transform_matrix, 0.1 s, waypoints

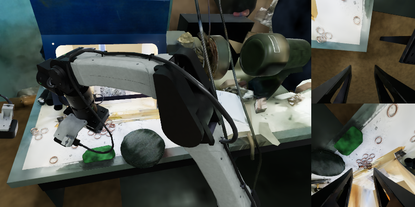R 306 95 100, 22 -4 -97, 54 84 9, 48. L 230 336 117, -4 -12 -99, -98 -18 6, 51. Camera -84 3 549, 72 -18 -67, -16 -98 9
right matrix: -0.813 0.539 0.221 0.306 0.545 0.838 -0.038 0.095 -0.205 0.090 -0.975 0.100; gripper: 0.048
left matrix: 0.187 -0.982 -0.039 0.230 -0.976 -0.181 -0.118 0.336 0.108 0.060 -0.992 0.117; gripper: 0.051

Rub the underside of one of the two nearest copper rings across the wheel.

right matrix: -0.924 0.297 0.242 0.314 0.289 0.955 -0.068 0.144 -0.251 0.007 -0.968 0.070; gripper: 0.046
left matrix: 0.092 -0.996 0.002 0.234 -0.984 -0.092 -0.151 0.372 0.150 0.012 -0.989 0.131; gripper: 0.049
